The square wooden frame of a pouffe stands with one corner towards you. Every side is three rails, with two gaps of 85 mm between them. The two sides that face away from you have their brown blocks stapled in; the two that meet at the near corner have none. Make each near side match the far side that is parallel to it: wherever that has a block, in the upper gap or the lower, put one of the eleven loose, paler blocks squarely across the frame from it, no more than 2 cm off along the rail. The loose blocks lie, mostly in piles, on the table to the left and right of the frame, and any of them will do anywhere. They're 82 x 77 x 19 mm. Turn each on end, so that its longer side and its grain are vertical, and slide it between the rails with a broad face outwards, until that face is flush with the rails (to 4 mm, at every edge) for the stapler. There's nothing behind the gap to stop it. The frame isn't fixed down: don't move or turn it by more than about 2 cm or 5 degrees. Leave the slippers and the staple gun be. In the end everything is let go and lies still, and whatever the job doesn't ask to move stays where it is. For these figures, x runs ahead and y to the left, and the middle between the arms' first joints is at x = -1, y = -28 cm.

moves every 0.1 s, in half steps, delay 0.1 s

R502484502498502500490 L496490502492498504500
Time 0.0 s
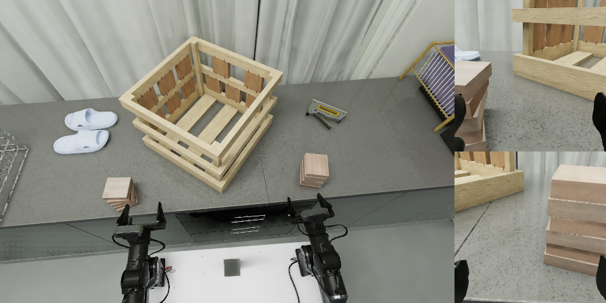C559 R568705326488515598599497513100 L428697318494500600600503506100

R502468504494502500490 L492480504486496505500
R509438514480508499495 L475466511466488508500
R517406527470512499500 L461450518451480512500
R530390547454520498500 L439448529432476509500
R541392562442526499500 L424454537420476504500
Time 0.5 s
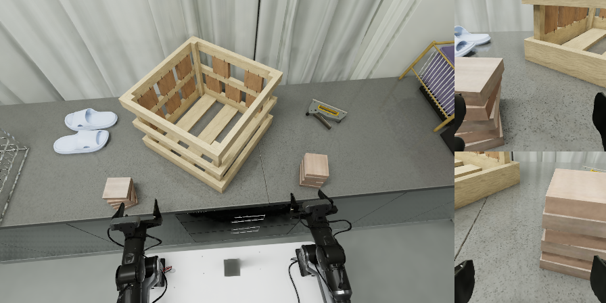C559 R569698329492530595600498509091 L424694319485522597599509513100

R551410574432528501500 L420470536418484496500
R538442552454520502500 L443478529444498491500
R540454554450520502500 L448480534445508481500
R538470552444518503500 L454482540447518474500
R542478552438518503500 L450486538447522468500
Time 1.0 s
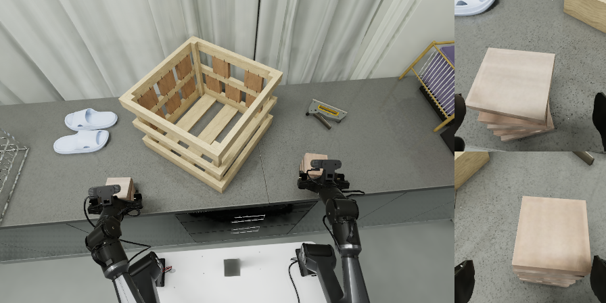C559 R576685341503566575600501495091 L408689325478566572598515516100

R533496530450514502500 L469494525461526470500
R522506509462510502500 L493498516475526471500
R514500497480506499500 L514494507491518480500
R512488491492504498500 L524486505499512484500
R510482490 L528484505503508488500
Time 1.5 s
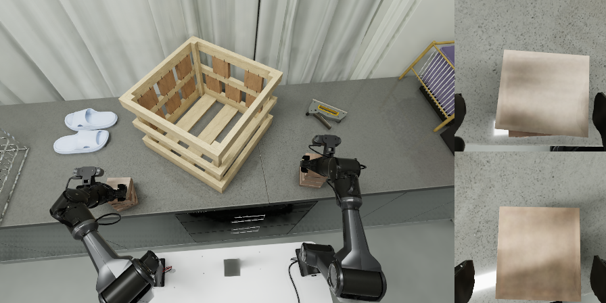C559 R579687348505586551599501488091 L399691329495584554600503504100

R508482490 L528482505504506490500
R509482488 L526484505504506490500
R509482488 L526484505504506490500
R506484490 L524486503502506492500
R504488492 L516490501502504494500
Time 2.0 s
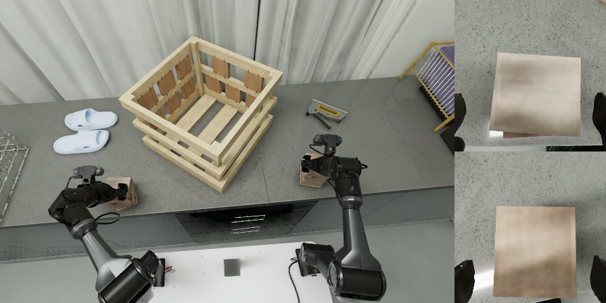C559 R580686347506586550599500488091 L401690329499584554600500502100

R502492494 L508494500
R502494496 L504496500
R500496498
hold
hold
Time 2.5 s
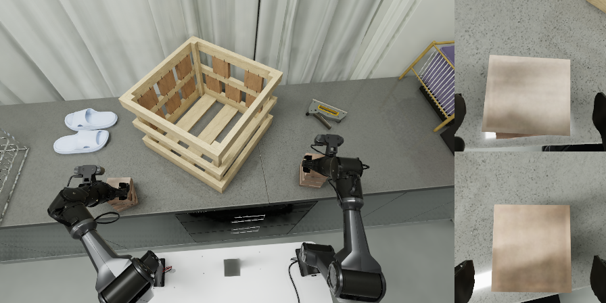C559 R581685347507586550599499487090 L402689329501584555600498501100

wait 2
R500498508492500502500 L500506508498500500500
R501496516486502501500 L499512518496500500500
R503516524480502501500 L497524526
R503536526480502501500 L493532528494500502500
R501544524482500501500 L491534524
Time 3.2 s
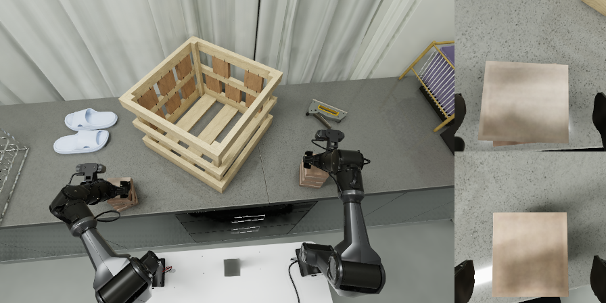C559 R582685350508589544599499485090 L402691333502584555600498500100

R499532516486500501500 L493530516
R499526514492500500500 L495530512
R500524510 L496530510
R500524510 L496530510
R498528510 L496528510
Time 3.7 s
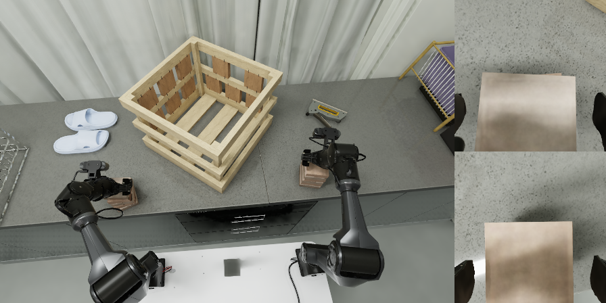C559 R582689353508591540599498485090 L402694335502584554600498500100

R498526506 L496522506
R498526504494498500500 L498522506
R498526504 L498524506
R498528506 L498524506
R498524504 L496520504
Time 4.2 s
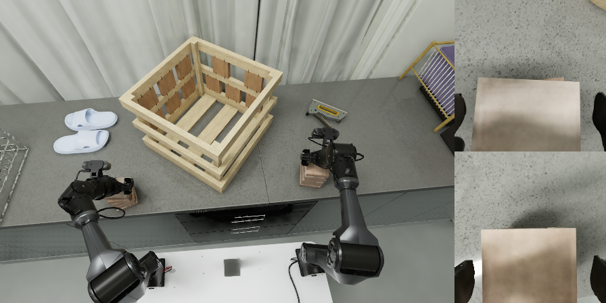C559 R582691354508591540599498485090 L402696337502584554600498500100

R498518502 L496516502
R498516500 L498514500
R498514498 L498514500
R496514498 L498512500
R496514498 L498510498
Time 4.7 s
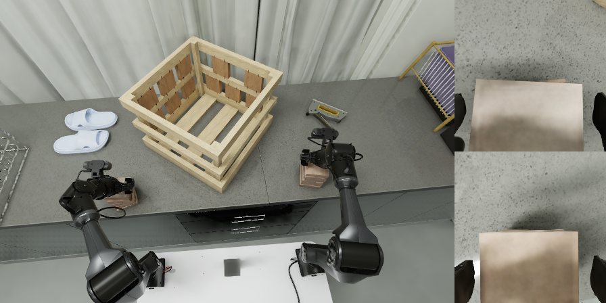C559 R582692354508592539599498485090 L402698337501585553600498500100

R498512498 L498506498
R498508500
hold
hold
hold
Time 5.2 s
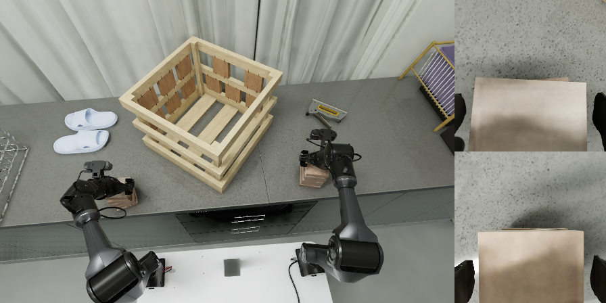C559 R582694354508592538599498486090 L402698337501585553600499500100

hold
R500500500500500500470 L500500500500500500460
R500500500500500500470 L500500500500500500460
R500500500500500500484 L500500500500500500476
R500500500500500502484 L500500500500500500479
R500500500500500502484 L500500500500500500479
